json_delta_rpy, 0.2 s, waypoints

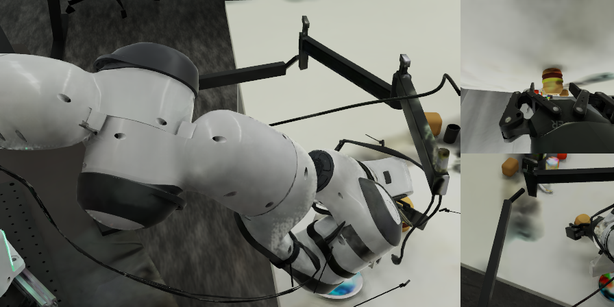R 747 -146 847, 75 21 -62, -28 96 -1, 88. Camera 7 -872 1614, 39 74 -55, 88 -47 0

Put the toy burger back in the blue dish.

{"arm": {"position": {"x": 4.5, "y": 3.9, "z": -7.0}, "rotation": {"roll": 0.8, "pitch": -0.2, "yaw": 0.9}}}
